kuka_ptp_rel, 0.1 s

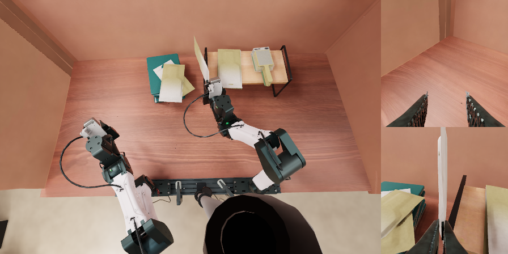R joints 31 101 47 48 15 -1, 450 -40 211, 96 25 -10, 26 -97 5, 5. L joints 34 44 23 4 -1 0, 256 429 223, 78 56 -28, 58 -81 0, 39. Camera 16 35 900, 31 1 -95, -2 -100 -2

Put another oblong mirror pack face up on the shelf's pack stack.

R: PTP_REL {A1 -0.52, A2 -0.28, A3 -0.09, A4 -0.38, A5 1.48, A6 9.83}
R: GRIP(0.0)
L: GRIP(39.4)
